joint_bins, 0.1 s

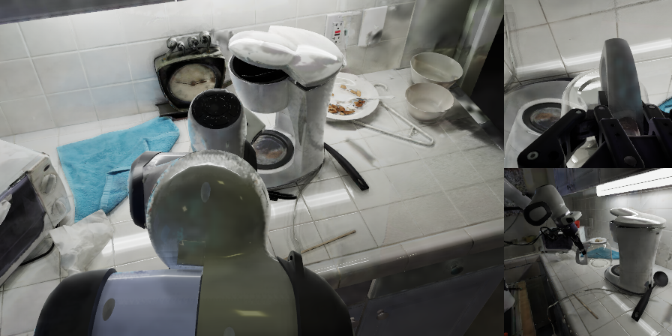R joints -11 -25 -9 -158 -4 158 -1, 450 -145 154, 41 -10 -91, 24 97 1, 29. Camera -209 3 908, 65 -21 -73, -31 -95 0

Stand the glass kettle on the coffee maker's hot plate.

121 135 134 135 122 128 145 1
